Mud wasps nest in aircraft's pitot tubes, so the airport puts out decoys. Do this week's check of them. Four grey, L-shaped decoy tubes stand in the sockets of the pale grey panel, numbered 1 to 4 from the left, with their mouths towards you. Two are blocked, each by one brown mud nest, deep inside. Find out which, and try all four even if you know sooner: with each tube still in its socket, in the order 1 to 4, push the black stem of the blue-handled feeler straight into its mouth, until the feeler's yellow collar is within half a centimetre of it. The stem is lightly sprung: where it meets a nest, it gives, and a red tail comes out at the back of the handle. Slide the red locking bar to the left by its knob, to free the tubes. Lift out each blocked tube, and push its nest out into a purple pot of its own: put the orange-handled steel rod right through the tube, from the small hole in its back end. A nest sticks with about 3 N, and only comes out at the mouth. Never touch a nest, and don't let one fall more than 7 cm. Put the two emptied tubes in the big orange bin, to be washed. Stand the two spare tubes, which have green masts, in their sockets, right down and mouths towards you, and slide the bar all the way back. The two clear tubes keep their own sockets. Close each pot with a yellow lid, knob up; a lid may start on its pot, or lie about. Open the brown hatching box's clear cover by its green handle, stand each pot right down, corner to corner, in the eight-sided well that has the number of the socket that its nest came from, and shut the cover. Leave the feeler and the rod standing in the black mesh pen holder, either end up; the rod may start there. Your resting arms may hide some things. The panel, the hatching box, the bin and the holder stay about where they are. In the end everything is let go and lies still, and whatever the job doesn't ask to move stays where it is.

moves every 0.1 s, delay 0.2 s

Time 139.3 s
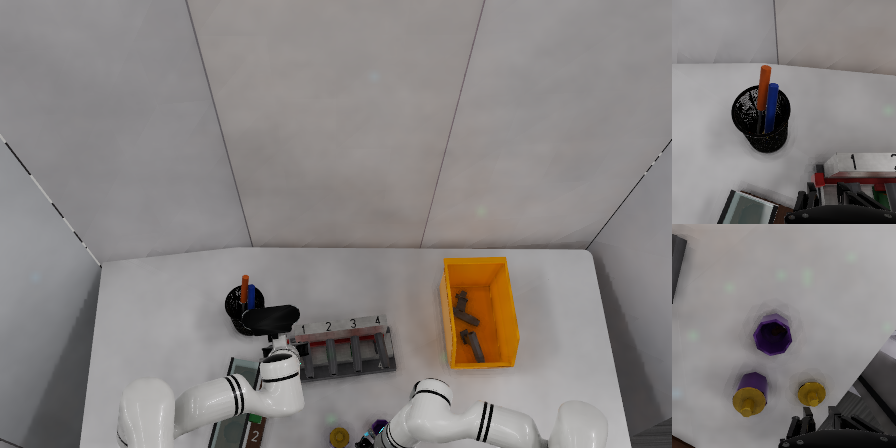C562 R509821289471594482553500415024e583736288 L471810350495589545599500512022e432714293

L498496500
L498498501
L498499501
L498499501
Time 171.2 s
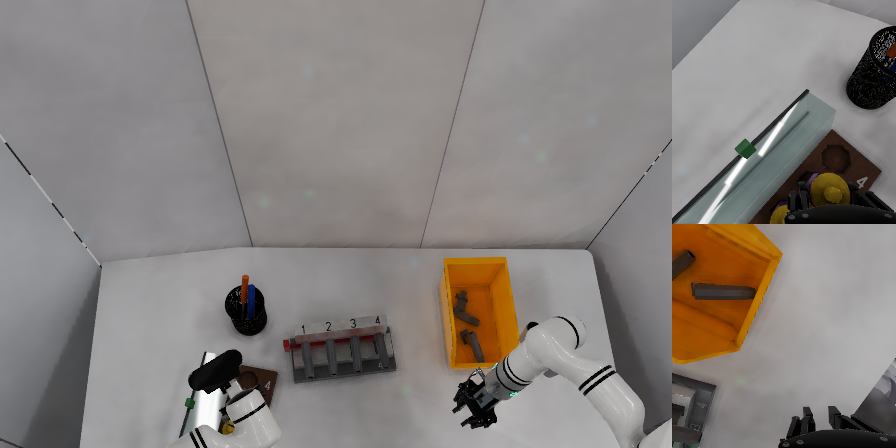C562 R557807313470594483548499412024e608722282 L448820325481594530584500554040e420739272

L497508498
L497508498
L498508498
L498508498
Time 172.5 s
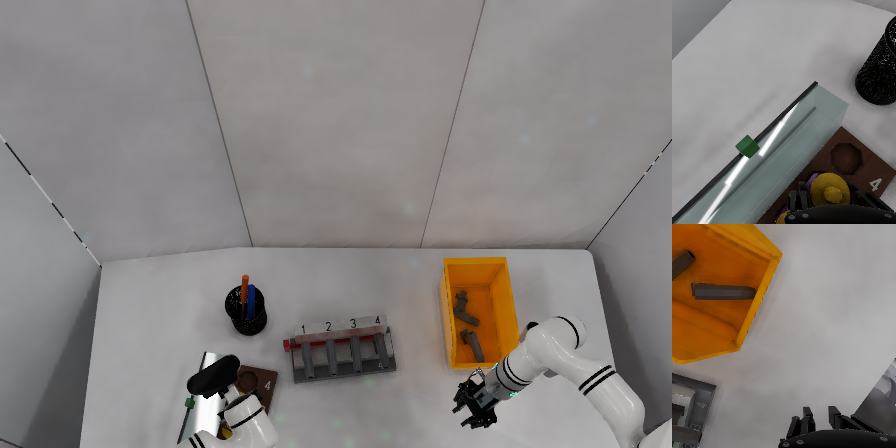C562 R557807313470594483548499412024e608722282 L447825324481594529584500554040e420741269

hold
L500503500
L500506501
L501507500
L501507500
L501507500
L501507500
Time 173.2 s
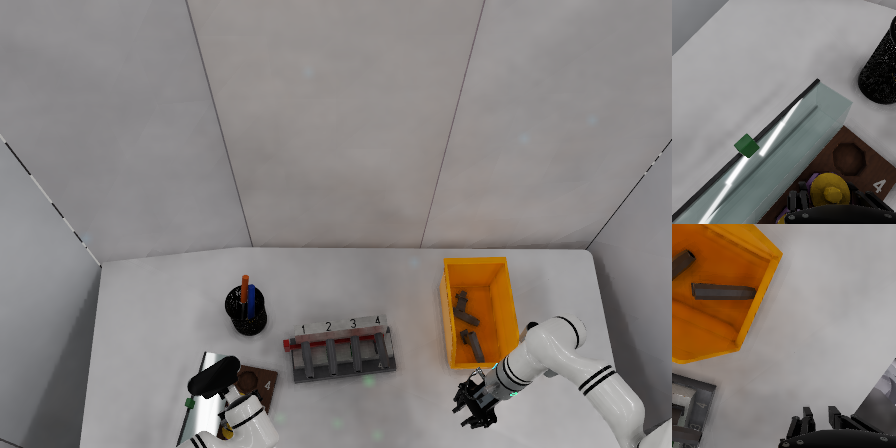C562 R557807313470594483548499412024e608722282 L446828325480594529584500555040e421741269

L501504500
hold
L500500500500500500514
L500500500500500500512
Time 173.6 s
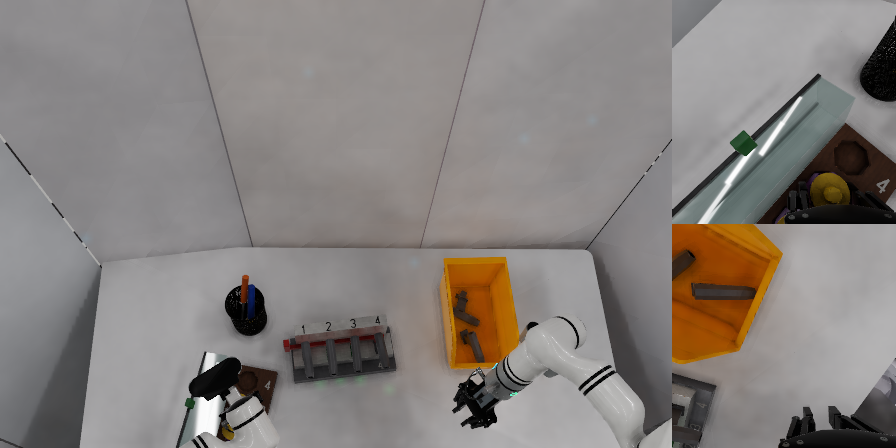C562 R557807313470594483548499412024e608722282 L446830325481594529584500555040e421742269

L500500500500500500510
hold
hold
hold
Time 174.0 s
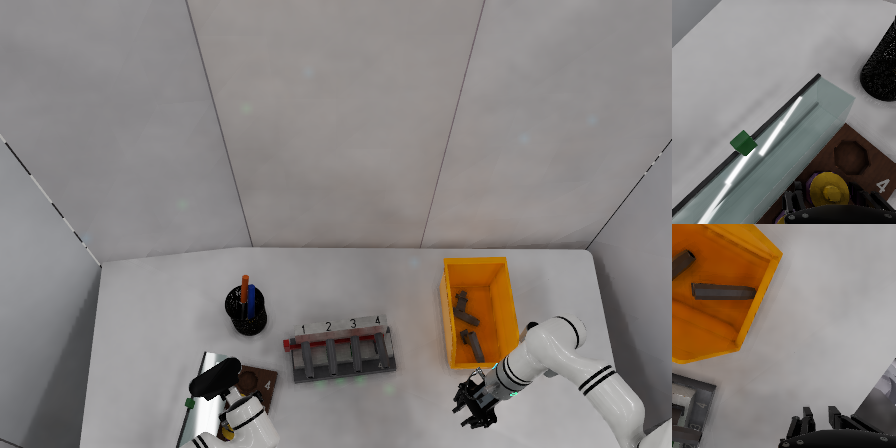C562 R557807313470594483548499412024e608722282 L446830325481594529584500555051e421742269

hold
L500492500
L500484500
L502472500
L502465498
L501477499
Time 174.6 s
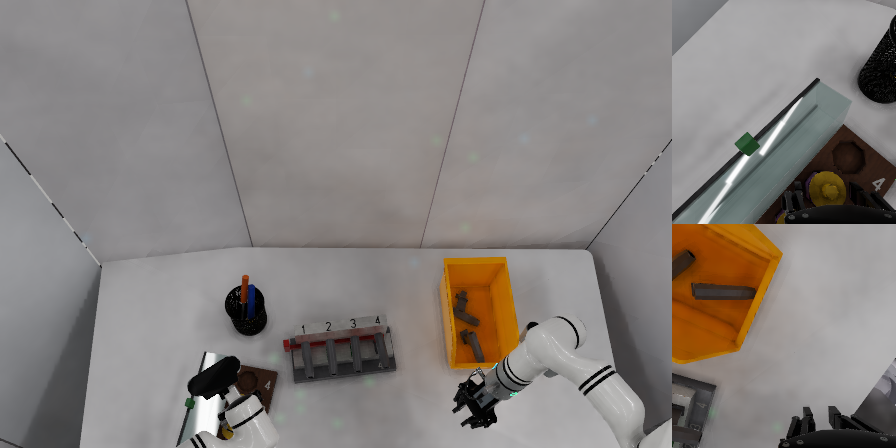C562 R557807313470594483548499412024e608722282 L447825324481594529583500555051e420741269

L499493501
hold
hold
hold
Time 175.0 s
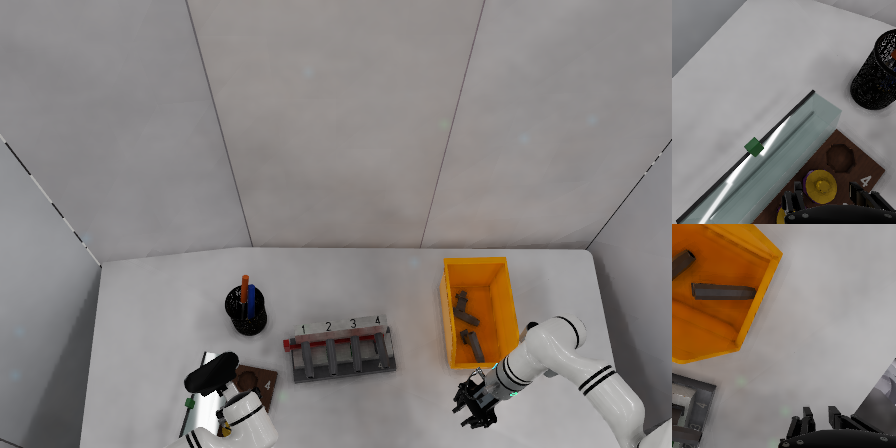C562 R557807313470594483548499412024e608722282 L447818324480594529583500555051e419738271

L504495501500508500481
L506490501499516500481
L507488501499518500488
L505489501499518501500
L506489501500518500500
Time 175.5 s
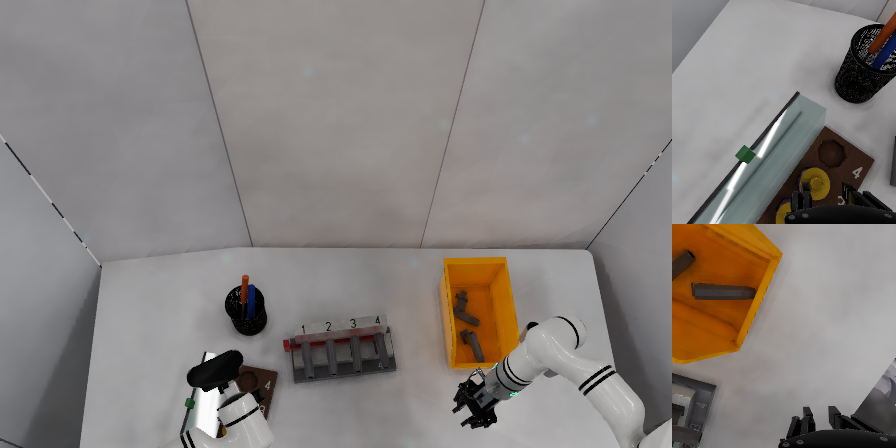C562 R557807313470594483548499412024e608722282 L449816324485594531591501542034e416736271

L506489501500518500500
L503490500499518501500
L502491500499518501500
L501491501499518500500
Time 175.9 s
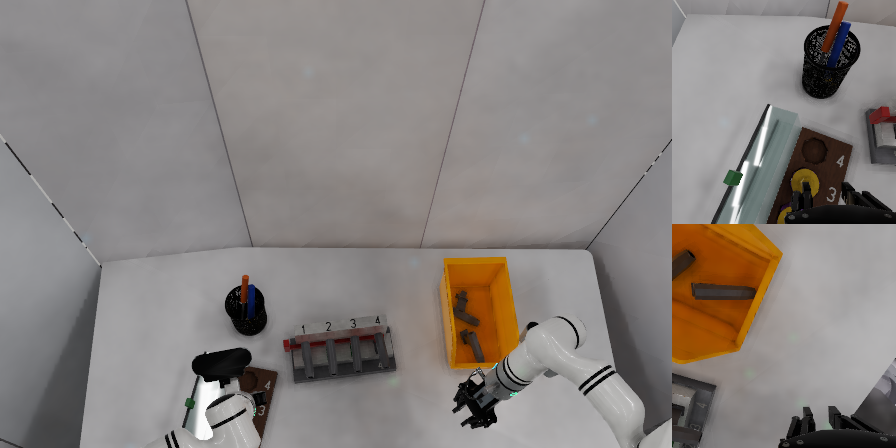C562 R557807313470594483548499412024e608722282 L451812324493594533599502515033e411730271

L499492500499518500500
L495492500500517500500
L494493499499517500500
L492495499499517501500
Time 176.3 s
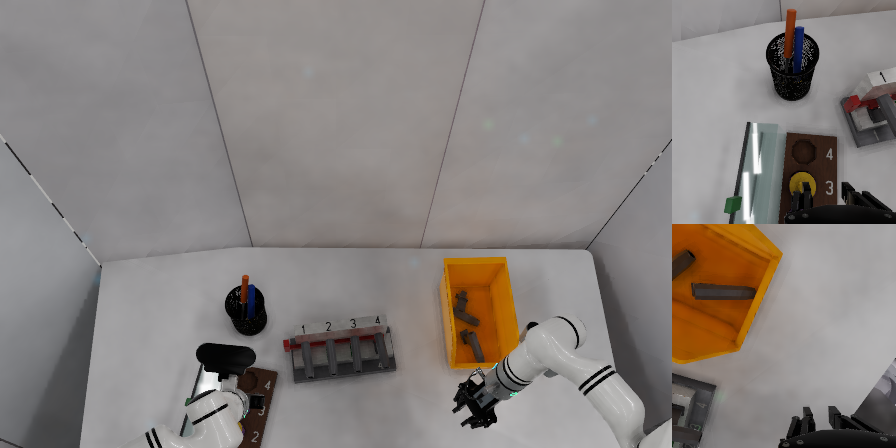C562 R557807313470594483548499412024e608722282 L452808324501595532599503487033e406724270

L490496501499516500500
L488497499499517500500
L487496500499516500500
L487497499499516500500
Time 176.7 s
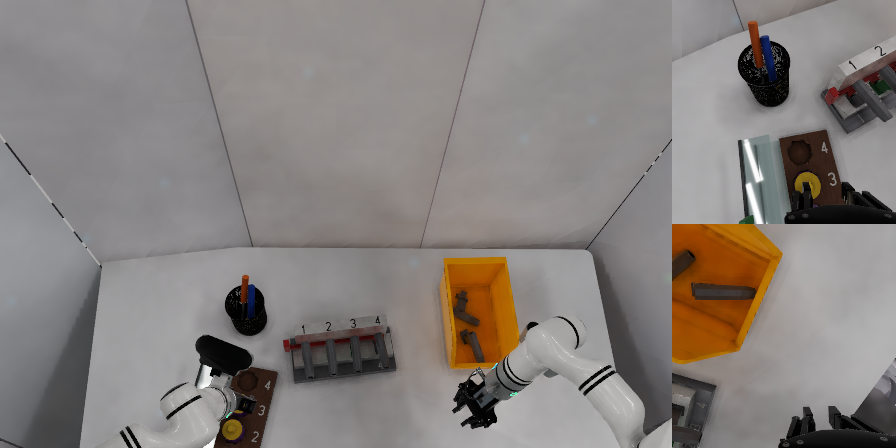C562 R557807313470594483548499412024e608722282 L449806324509595529592504460033e401717267

L487497500500516501500
L487498499499516501500
L487498500499517500500
L487498500499516500500
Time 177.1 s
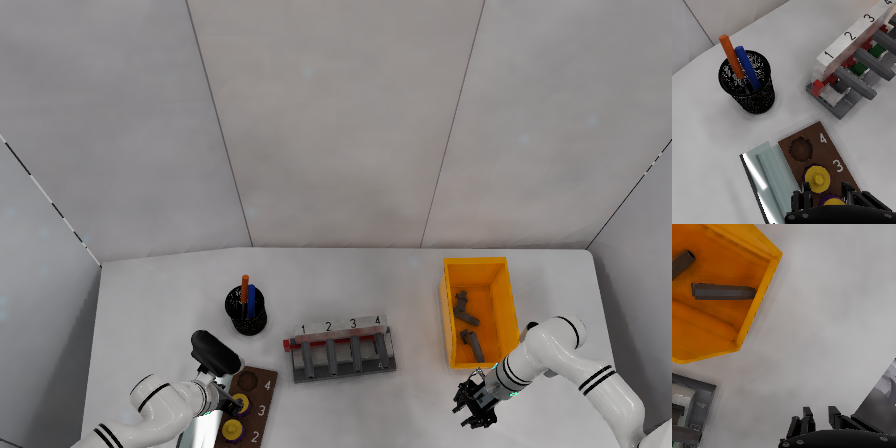C562 R557807313470594483548499412024e608722282 L445805323515596525577504437033e398712264

L487499499499516500500
L487500498498517500500
L487501498498516500500
L489501499499516500500
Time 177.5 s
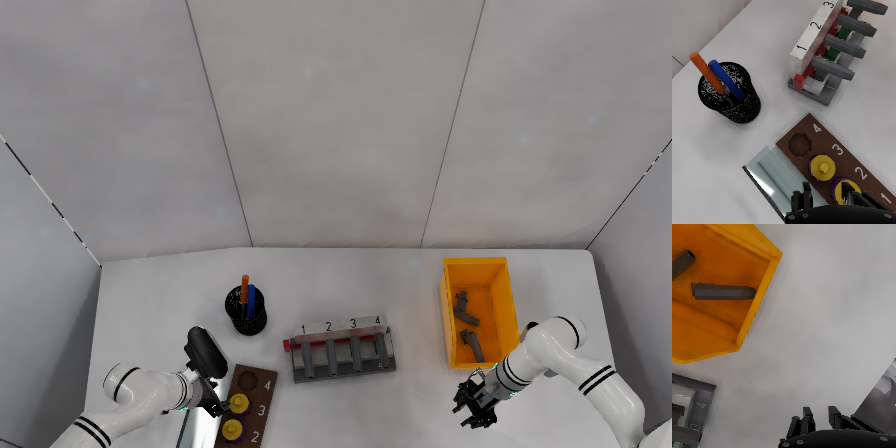C562 R557807313470594483548499412024e608722282 L439805323520596519557504418033e397710263

L490501499499517500500
L489502499498517500500
L490502499498517500500
L491502499498517500500
